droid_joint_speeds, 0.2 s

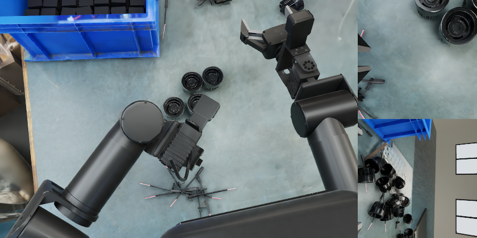R joints 0 -9 2 -90 -8 12 5, 573 -241 206, 96 12 -24, 13 -99 0, 107. L joints -24 12 -49 -86 97 87 70, 275 8 88, 1 -8 -100, -69 -73 5, 20. Camera 164 47 955, 24 -5 -97, -19 -98 0

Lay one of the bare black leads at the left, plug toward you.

[0.00, 0.00, 0.00, 0.00, 0.00, 0.00, 0.00, 0.00, -0.09, -0.20, -0.56, 0.23, 0.09, -0.24, 0.22, 0.82]
